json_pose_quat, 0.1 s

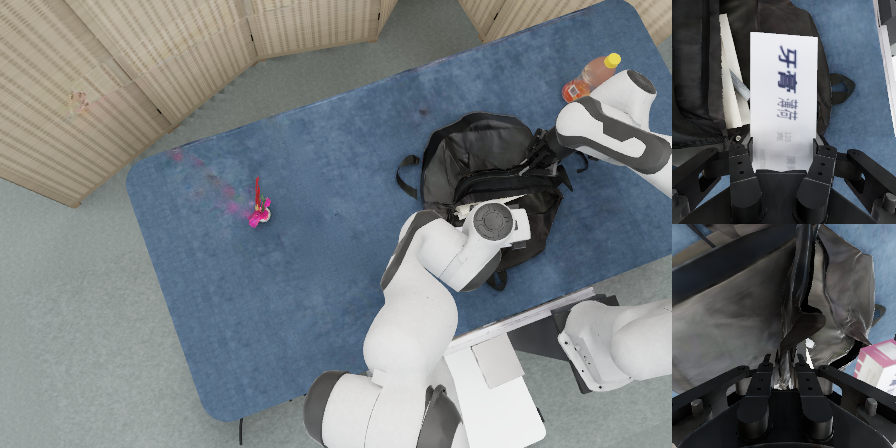R 429 -189 137, -15 45 -88, -92 27 29, 12. L 304 -12 148, -1 -19 -98, -98 18 -2, 52. Camera 248 360 1383, 15 -5 -99, -31 -95 0
{"right": {"position": [0.429, -0.189, 0.137], "rotation": [0.071, -0.560, 0.792, 0.232], "gripper": 0.012}, "left": {"position": [0.304, -0.012, 0.148], "rotation": [0.064, 0.637, -0.765, 0.068], "gripper": 0.052}}

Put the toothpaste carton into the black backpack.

{"right": {"position": [0.425, -0.193, 0.135], "rotation": [0.067, -0.559, 0.793, 0.232], "gripper": 0.000}, "left": {"position": [0.299, -0.055, 0.141], "rotation": [0.068, 0.686, -0.720, 0.078], "gripper": 0.012}}
